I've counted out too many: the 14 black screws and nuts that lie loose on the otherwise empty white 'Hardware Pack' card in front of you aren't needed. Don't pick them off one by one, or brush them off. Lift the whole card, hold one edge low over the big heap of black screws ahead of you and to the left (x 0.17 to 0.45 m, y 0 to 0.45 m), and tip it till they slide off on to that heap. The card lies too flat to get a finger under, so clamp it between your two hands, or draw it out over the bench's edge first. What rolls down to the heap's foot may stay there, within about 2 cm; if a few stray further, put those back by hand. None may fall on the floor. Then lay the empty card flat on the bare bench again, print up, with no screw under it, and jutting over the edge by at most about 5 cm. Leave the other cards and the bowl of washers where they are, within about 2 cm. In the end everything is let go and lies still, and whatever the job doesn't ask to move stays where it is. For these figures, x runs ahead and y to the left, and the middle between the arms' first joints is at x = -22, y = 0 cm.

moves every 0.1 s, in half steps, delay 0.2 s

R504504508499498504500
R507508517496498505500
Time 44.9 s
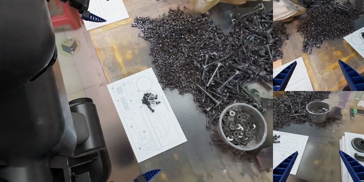C572 R530688235567557548559499419102e421623192 L469692405581558495494501400102e388648348

R516514538493494508487
R521522554491492514487
R533526574488488517479
R537532586485486518485
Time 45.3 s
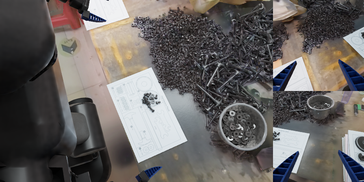C572 R531692240560566546561499421091e428629194 L469692405581558495494501400102e388648348

R543534598482484519475
R544540603481484523482
R547542611479484524473
R547548612477482523482
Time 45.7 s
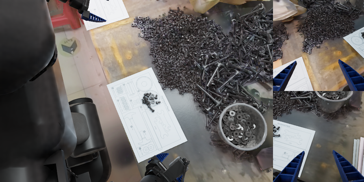C572 R537702256544581540568499427061e448643202 L469692405581558495494501400102e388648348

R547548612477482523474
R544552607477484523483e659496583
R541550600478484520477e647476583
R540550583475482516485
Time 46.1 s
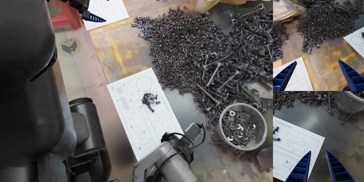C572 R545713277524593529575501434029e477650218 L469692405581558495494501400102e388648348

R534548572477488515485
R527544565481490512492
R520540545487492508490e563456572
R514534533492494505500e550460550
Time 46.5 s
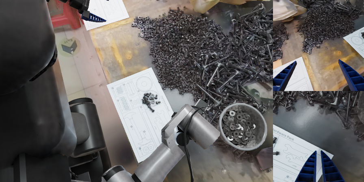C572 R552724291511598515581500441005e498644235 L469692405581558495494501400102e388648348

R516530504493498502500
R508526501
R501524503
R501522504
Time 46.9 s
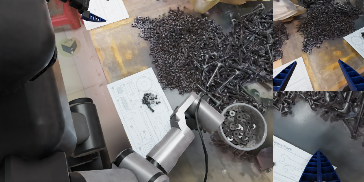C572 R554730295508599511582500443000e505639245 L469692405581558495494501400102e388648348

R499518504
R495514502e510492497
R496510501e510494491
R503506491
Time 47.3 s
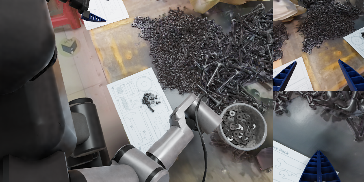C572 R552734296507599512582501442000e505638246 L469692405581558495494501400102e388648348

R501502496
hold
hold
hold
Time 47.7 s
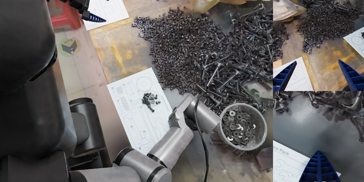C572 R553735295508599511582500443000e505638245 L469692405581558495494501400102e388648348

R497502497
R491502497
R485502495
R480502491
R476502489
R472502488
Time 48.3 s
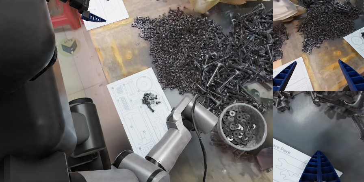C572 R550735294508599512582500443000e504639243 L469692405581558495494501400102e388648348

R471502487e498504465
R467502486e498502463
R469502485
R469504487
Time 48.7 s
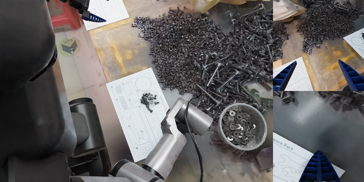C572 R545735293509599512582500442000e503641238 L469692405581558495494501400102e388648348

R471504487
R474502489
R480502491
R486504493
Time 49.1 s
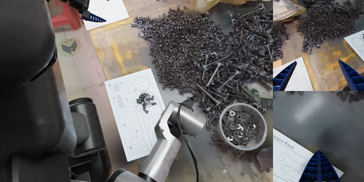C572 R540735291509599512582500443000e501642233 L469692405581558495494501400102e388648348

R491488495
R497470497e518486481
R491460490507508498514e508488454
R486458480511516493507
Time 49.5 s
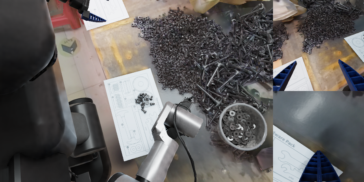C572 R538733290507599512582501442000e499643228 L469692405581558495494501400102e388648348

R457462461524532494509
R439462452534546493500
R421468437541554498513
R412468438548556502510e348480368
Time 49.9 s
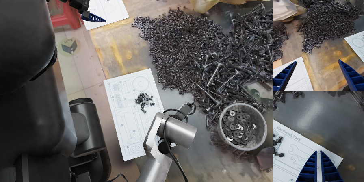C572 R532724285517595525567507426011e490642212 L469692405581558495494501400102e388648348

R412478436549552507513
R414488439545548510508
R418500445542544513511
R418508449541540515507
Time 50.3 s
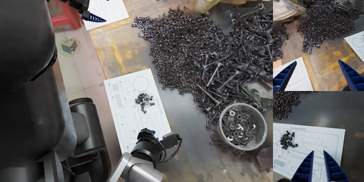C572 R517718275529582549535538415027e464636190 L469692405581558495494501400102e388648348

R418518449543538517510
R415524452544534520507
R441522464522518514500
R447522470521512514506
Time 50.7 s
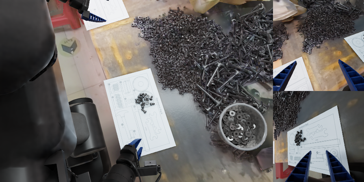C572 R501718268537566566506569428039e451626180 L469692405581558495494501400102e388648348

R471506485520512509506
R444522467522512514500
R447512477534518517505
R431526469532514518500e541532523
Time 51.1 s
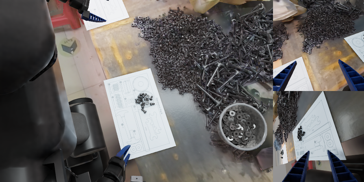C572 R493720263540557572492580441045e460623177 L469692405581558495494501400102e388648348

R456518480523510513500e527534525
R465514492516502510500
R488506498508500503500
R496504501
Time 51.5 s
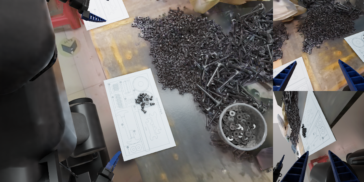C572 R483723258540548578479588457049e465627180 L469692405581558495494501400102e388648348

R503500503
R503500503
R503500503
R502500505
R501498503
hold
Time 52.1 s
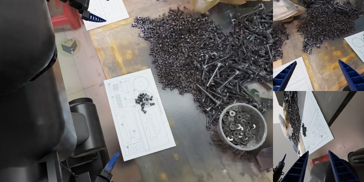C572 R482724258540547579479588458049e465628181 L469692405581558495494501400102e388648348

hold
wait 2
R501510503503500499500
R502518505
R502532511507500498500
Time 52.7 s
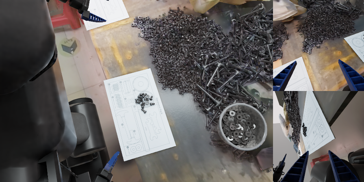C572 R483724258540547579479588458049e467630183 L469692405581558495494501400102e388648348

R503538514510500497500e546560568
R501538522506496496496
R502532524506494496500
R513522524
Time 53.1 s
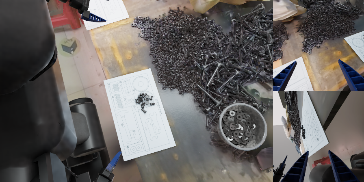C572 R484731260542542580481591462048e473638192 L469692405581558495494501400102e388648348

R515514529501492498500
R530510528
R537510528
R531504526
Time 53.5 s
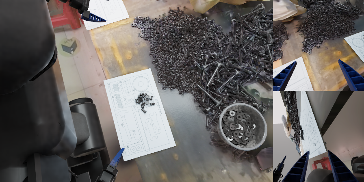C572 R489735264542541581482591463046e480643201 L469692405581558495494501400102e388648348

R523502519
R510504508
R503502503
hold
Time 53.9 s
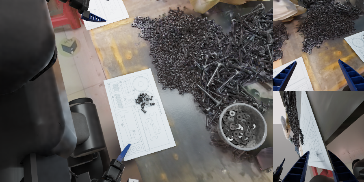C572 R494735267542542580482591462046e483643203 L469692405581558495494501400102e388648348

hold
R487500495499500502500
R477500487
R460498475
R453496466e458494468
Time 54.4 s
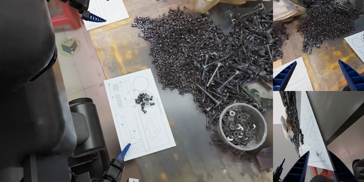C572 R492735267542542581482591462046e481643202 L469692405581558495494501400102e388648348

R459494466e460488462
R477496464495504502500
R494488476486494503500
R504482484479486505500
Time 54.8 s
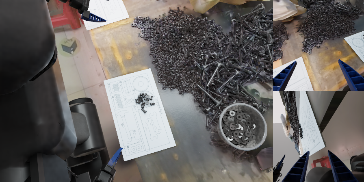C572 R484734261541543580482590461046e479640196 L469692405581558495494501400102e388648348

R519468488466470507500e568398424
R520460490452458510500e567370420
R537444492443452505500
R533436501442444502500
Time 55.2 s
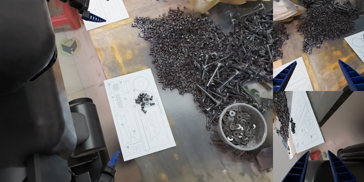C572 R484732257522566572487575435046e488627188 L469692405581558495494501400102e388648348

R519436505442438502500e649384558
R511432504433428503500e652390580
R501434496435428502500e628402576
R491438488435430504500e611412574
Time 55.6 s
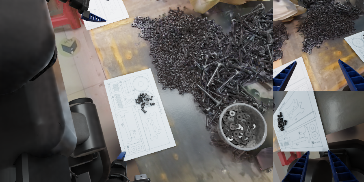C572 R491727258512582556502556417046e500611185 L469692405581558495494501400102e388648348

R473448486456448510500e562434535
R459458485476466513500e516456497
R452472491510498514500e438490442
R465488509536528511500
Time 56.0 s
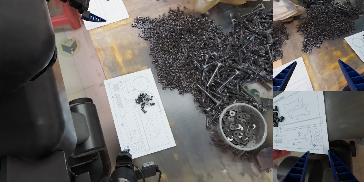C572 R492722256503591541519540410046e505606187 L469692405581558495494501400102e388648348

R476510483525532507500
R479512499526530505500
R485514488525530501500
R482516498533536503500
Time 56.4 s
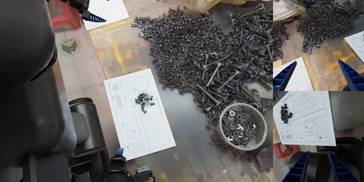C572 R488720260507580560504560420046e485610177 L469692405581558495494501400102e388648348

R487518476525536501500
R486518474532546499505e281554546
R485520477542552496505
R486520484536544496500
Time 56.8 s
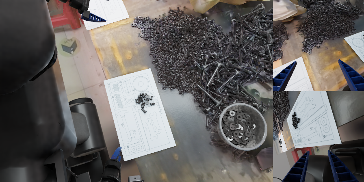C572 R484722260522563574489577437047e453620178 L469692405581558495494501400102e388648348

R490518486522532497500
R498510493511514498500
R498506495
R503502497
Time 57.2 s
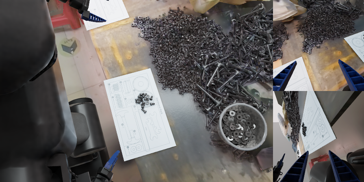C572 R482724259540548578479588457050e431629190 L469692405581558495494501400102e388648348

hold
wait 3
R502508501
R503516503503500499500
R505528508505500498500
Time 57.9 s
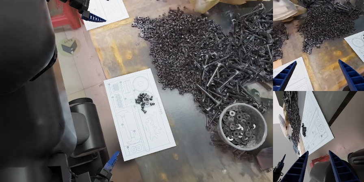C572 R482725259541547578480588457050e431631192 L469692405581558495494501400102e388648348

R508538513508502496500
R512536515508502496495
R512532515505500498495
R520524516
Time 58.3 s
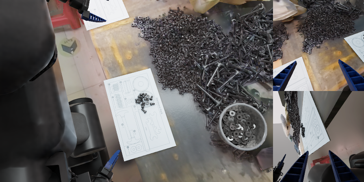C572 R483731261542542580482591462048e435637197 L469692405581558495494501400102e388648348

R527516518
R536510524
R538510524
R533508520
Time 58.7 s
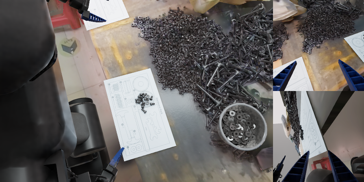C572 R488735264542542581482591462046e440642201 L469692405581558495494501400102e388648348

R524506515
R510504508
R501502503
hold
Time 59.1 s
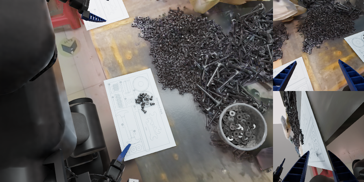C572 R494735267542541581483591463046e443644202 L469692405581558495494501400102e388648348

hold
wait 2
R497500501500500500477
R500498500502500501477
R500492500504500499464
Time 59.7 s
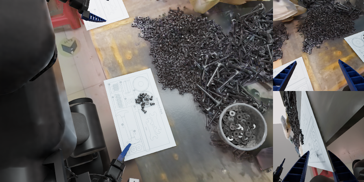C572 R494736267542541581483591462036e443644203 L469692405581558495494501400102e388648348

R500488500506500496475
R500482500508500495477
R501474498511500493478
R501468498513500492480
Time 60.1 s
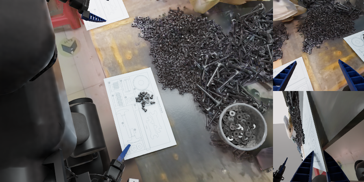C572 R493733268543536583484593467021e443645203 L469692405581558495494501400102e388648348

R499466497516500491483
R499464496516500491486
R499464496513500492489
R501462496513500492492
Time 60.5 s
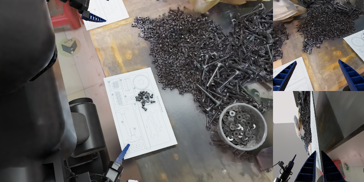C572 R493725268544523587490597479009e444645204 L469692405581558495494501400102e388648348

R499462496513500492495
R499472496510500495500
R503472499510502495500
R504484499506502496500
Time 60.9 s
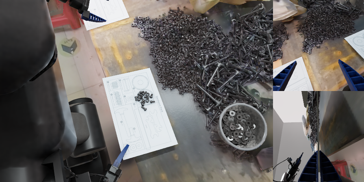C572 R493718268545514588494599487003e445646205 L469692405581558495494501400102e388648348

R504490501
R504494501
R504494501
R502494501
